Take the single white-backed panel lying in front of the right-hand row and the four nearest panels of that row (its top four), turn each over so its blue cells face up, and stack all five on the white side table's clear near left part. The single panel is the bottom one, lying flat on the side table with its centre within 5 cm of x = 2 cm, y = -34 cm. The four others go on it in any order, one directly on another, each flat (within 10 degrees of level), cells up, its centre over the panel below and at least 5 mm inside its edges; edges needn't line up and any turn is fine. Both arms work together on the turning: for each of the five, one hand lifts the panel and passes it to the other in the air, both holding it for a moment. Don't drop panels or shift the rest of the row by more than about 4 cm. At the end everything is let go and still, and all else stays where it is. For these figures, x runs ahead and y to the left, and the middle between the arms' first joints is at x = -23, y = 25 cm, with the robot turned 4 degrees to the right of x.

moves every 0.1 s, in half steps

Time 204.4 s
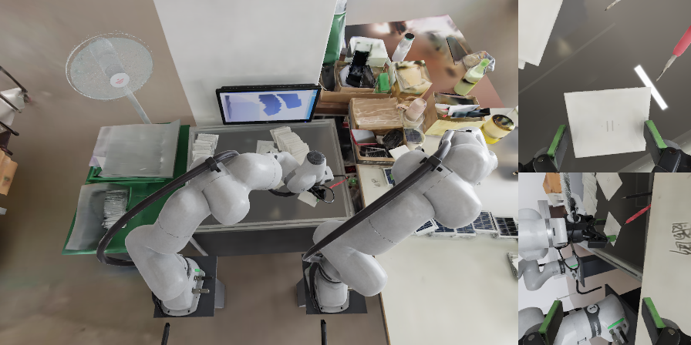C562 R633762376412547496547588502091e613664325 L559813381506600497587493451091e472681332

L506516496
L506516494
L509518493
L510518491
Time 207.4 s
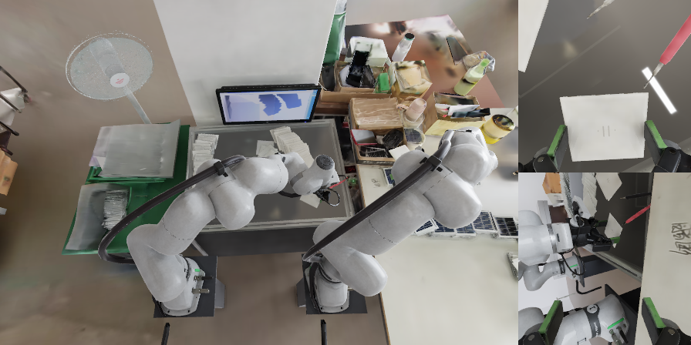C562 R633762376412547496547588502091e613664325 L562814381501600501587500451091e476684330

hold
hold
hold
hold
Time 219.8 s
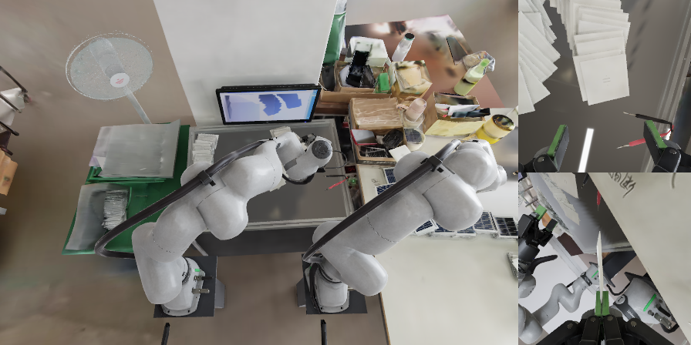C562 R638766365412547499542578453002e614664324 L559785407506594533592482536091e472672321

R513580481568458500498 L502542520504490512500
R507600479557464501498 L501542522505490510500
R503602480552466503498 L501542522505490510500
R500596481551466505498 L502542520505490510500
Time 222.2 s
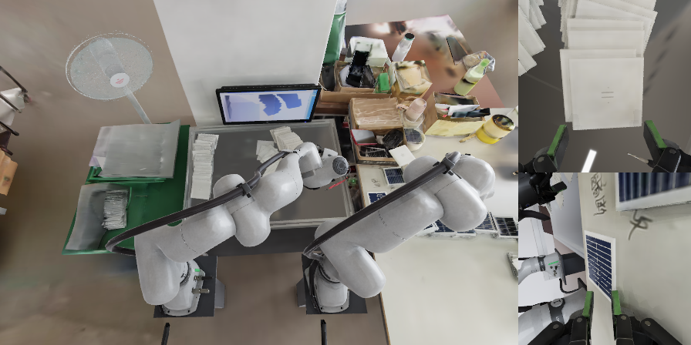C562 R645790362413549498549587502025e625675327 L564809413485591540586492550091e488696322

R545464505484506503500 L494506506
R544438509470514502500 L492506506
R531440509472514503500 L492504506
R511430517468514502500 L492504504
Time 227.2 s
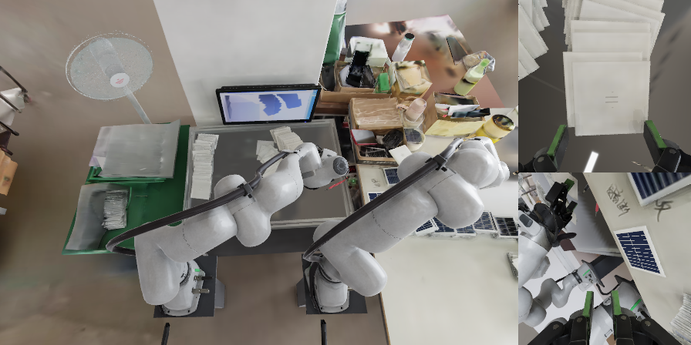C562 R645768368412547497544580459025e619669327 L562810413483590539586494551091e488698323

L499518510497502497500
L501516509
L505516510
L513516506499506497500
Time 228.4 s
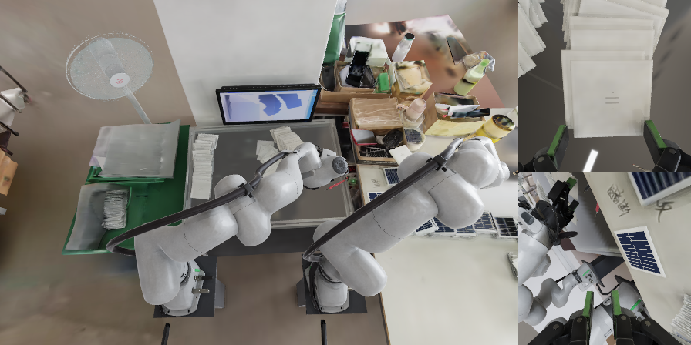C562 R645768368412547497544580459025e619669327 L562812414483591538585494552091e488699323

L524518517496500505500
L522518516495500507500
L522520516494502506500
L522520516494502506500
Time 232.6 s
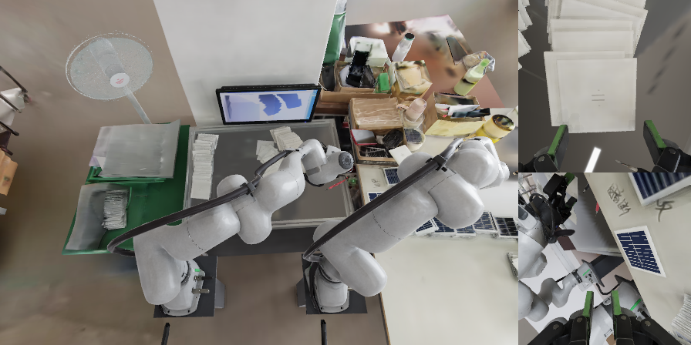C562 R645768368412547497544580459025e619669327 L566810416482592536586497551090e489704326

L477498486508500496500
L478496490507500498500
L480492495507498498500
L482490498507498498500
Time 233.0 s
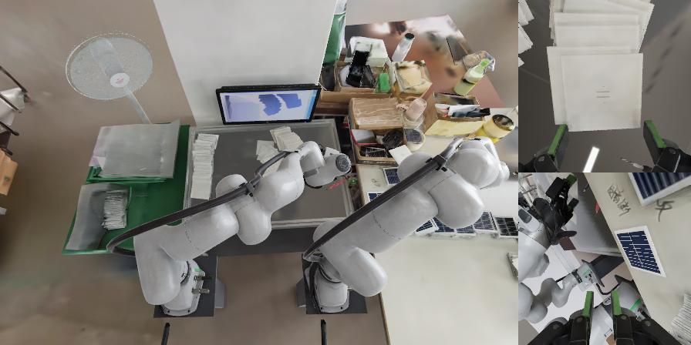C562 R645768368412547497544580459025e619669327 L566811414484592537586495550090e489701325

L484490499506498500500
L484490499506500500500
L486492497
L487498495
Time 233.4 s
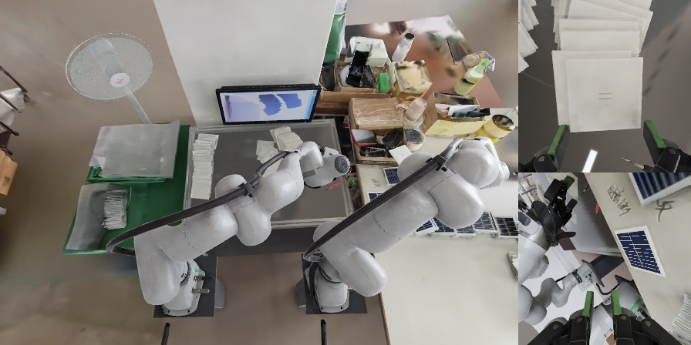C562 R645768368412547497544580459025e619669327 L565810414485591539586493550090e488699324

L491502497
L494504498
hold
hold
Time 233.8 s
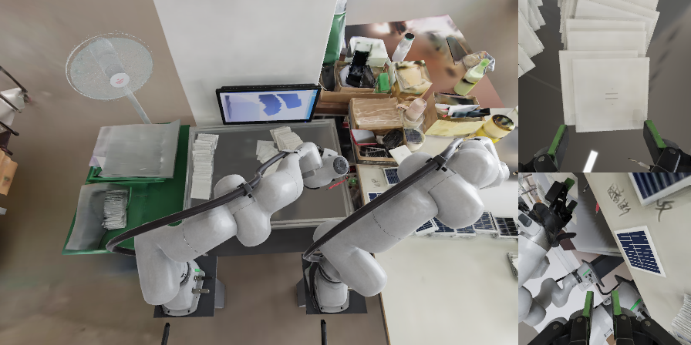C562 R645768368412547497544580459025e619669327 L563810413484591539586493551090e488698323

L503500503
L505500504
L503500503
L503500503
L503500503
L503500503
L503500503
L503500503
L503500503
L503500503
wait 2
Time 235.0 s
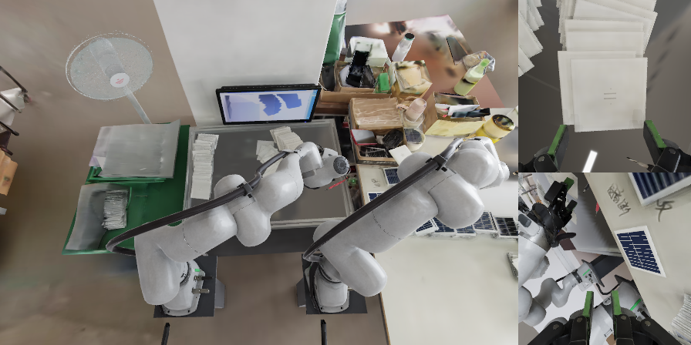C562 R645768368412547497544580459025e619669327 L564809414485591539586493550090e488698323

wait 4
L502504501
L502508501
L501512503
L498518506
L497520508
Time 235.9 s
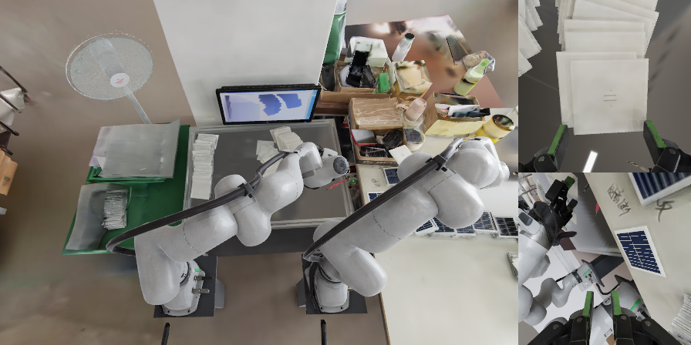C562 R645768368412547497544580459025e619669327 L563811414484590540586493551090e488699323

L499520508
L502518507500498500500
L504512506
L504508501
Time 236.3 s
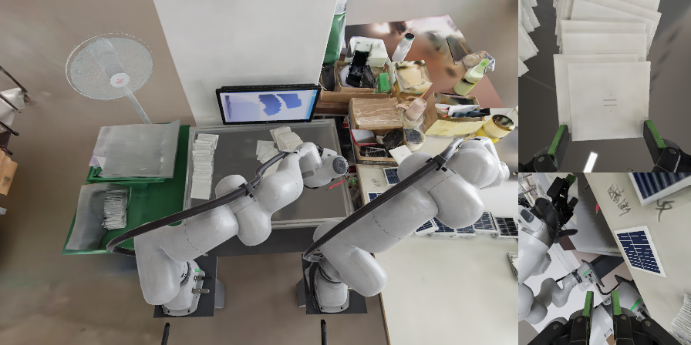C562 R645768368412547497544580459025e619669327 L563812415484590540586493551090e489700324

L506508496
L509510493
L511510493
L512510496
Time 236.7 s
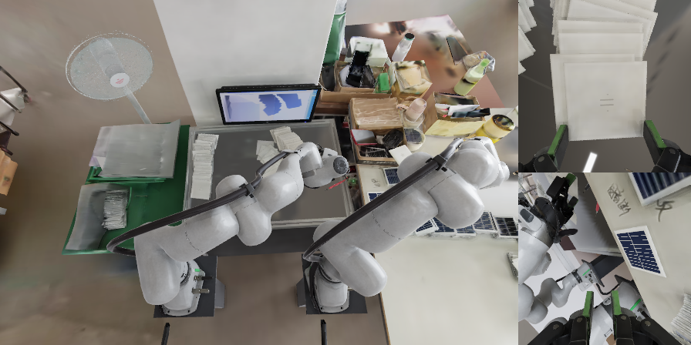C562 R645768368412547497544580459025e619669327 L564812416484590540586493550090e489701324

L512510496
L510510495
L510510495
L510510495495496502500
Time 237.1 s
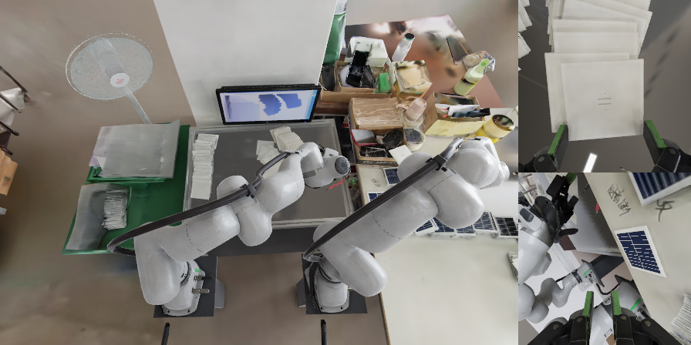C562 R645768368412547497544580459025e619669327 L565812416484590541586493550090e489702324

L510512497494496504500
L510514497494496506500
L511514498492496506500
L511516498492496506500
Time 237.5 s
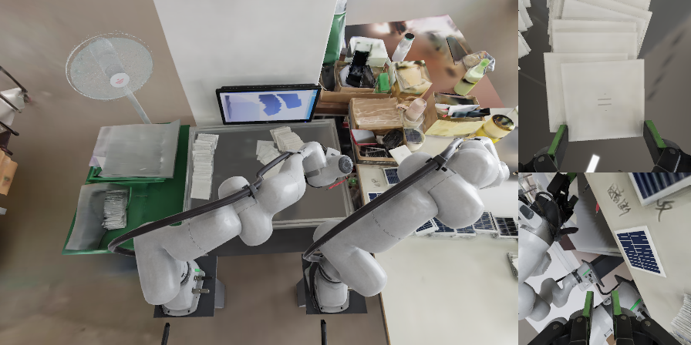C562 R645768368412547497544580459025e619669327 L566812417480590540585496552090e490706326

L511516498489496507500
L511518498489498507500
L512516496490498503500
L512516496491500501500
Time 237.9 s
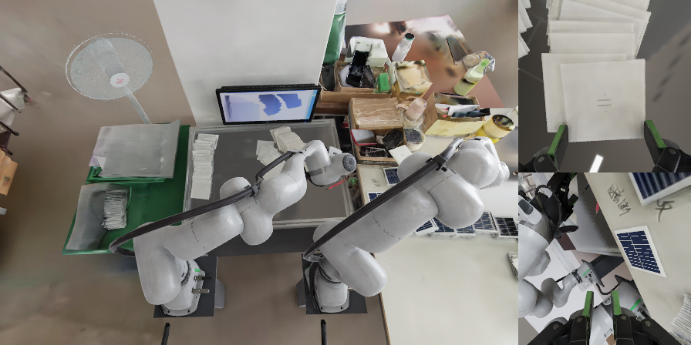C562 R645768368412547497544580459025e619669327 L566813417476589538584500554090e490711327

L511514493492500499500
L510512491492500499500
L506516489492500499491
L504516489494500500491
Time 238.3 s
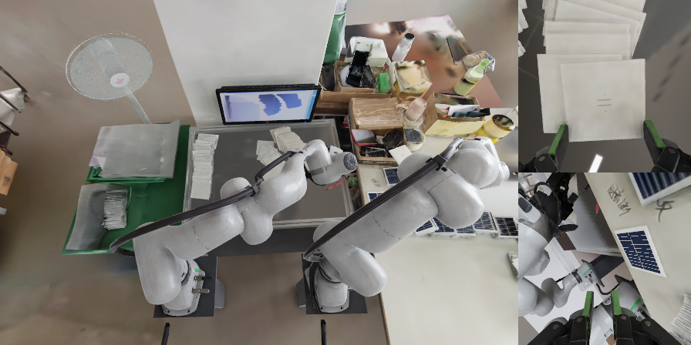C562 R645768368412547497544580459025e619669327 L567813418476590538584500554089e490713328

L503520491494502500492
L502520488494502500490
L502520488494500500490
L502520488494500500490
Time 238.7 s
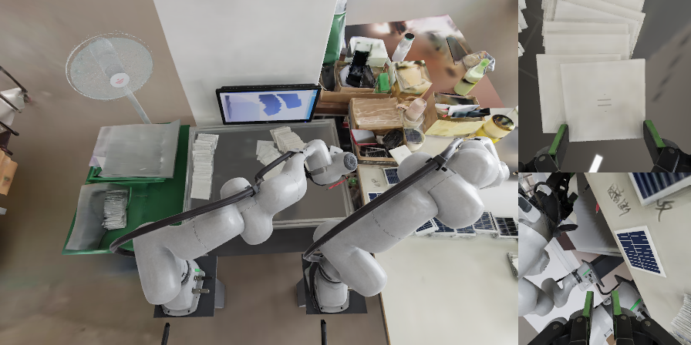C562 R645768368412547497544580459025e619669327 L567813418476590538584500554089e490713328

L502520488494500500490
L502518488494500500490
L500500500500500500490
hold
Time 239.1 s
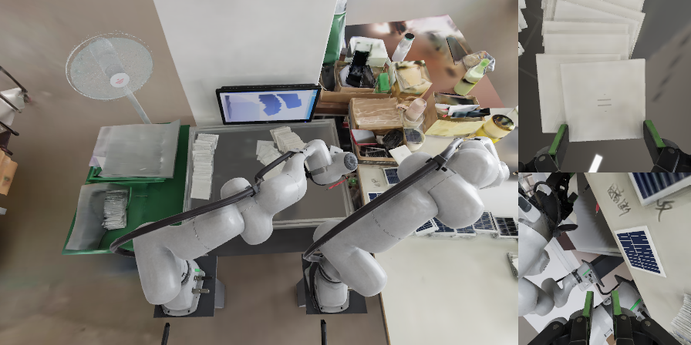C562 R645768368412547497544580459025e619669327 L567813418476590537584500554089e490714328

hold
hold
hold
hold
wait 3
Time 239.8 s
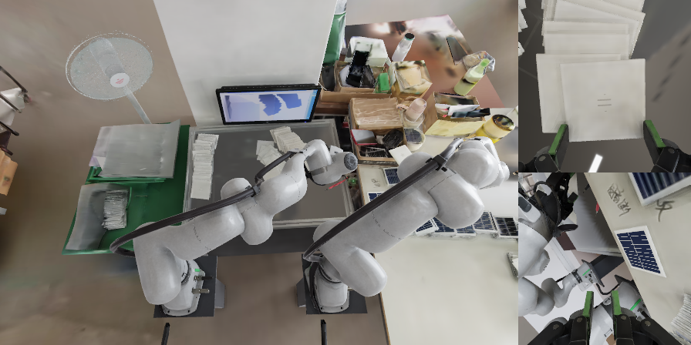C562 R645768368412547497544580459025e619669327 L567813418476590537584500554089e490714328

hold
hold
R500500500465520498500 L500490500
R500500500427540498500 L501480498499502497490
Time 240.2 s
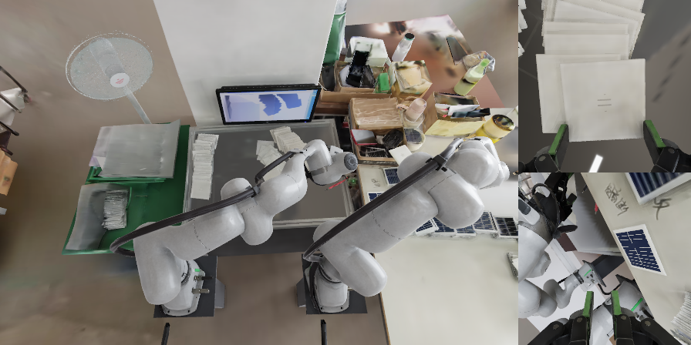C562 R645768368412547497543576452025e619669327 L567813418476590538584500554089e491713328

R500500500396556496500 L503460492500506494490
R499500504381564495500 L505438487499510491490
R497502508377566496500 L502414469498514487490
R499502510377568496500 L499396453495518484490
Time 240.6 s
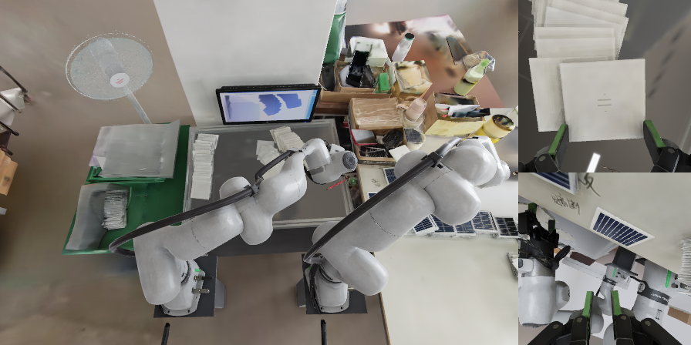C562 R645768367413548495524534409025e617669329 L570808419483590540587495549089e490708327

R499504510408552498500 L492410451496514488490
R501506511414550498500 L487414434494516487490
R502508511414552498500 L489418422493520483490
R502508511418550499500 L491426421493520483490
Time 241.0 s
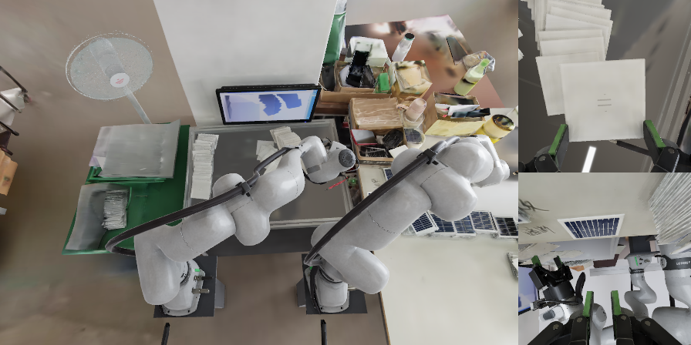C562 R645768367413548494504495400025e616669331 L572798415492591540590489543089e487696323

R502508511416550498500 L491422410494524481490
R502508513411552499500 L491420404493526478490
R502506513416548498500 L491422404495526479490
R478504528430540499500 L490426406495528479490
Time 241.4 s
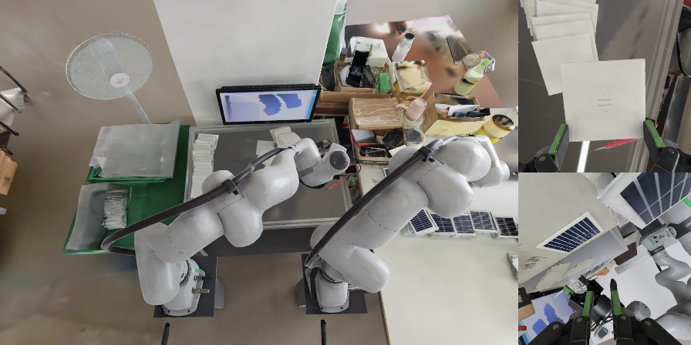C562 R644768367412548495479452415025e614670334 L575789405508592538592479532089e481682319

R453500543445532500500 L490428408495528479490
R430498554454526499500 L491432410495530479490
R416494560458524498500 L489436420495530477490
R411490560461524497500 L489438428493528477490
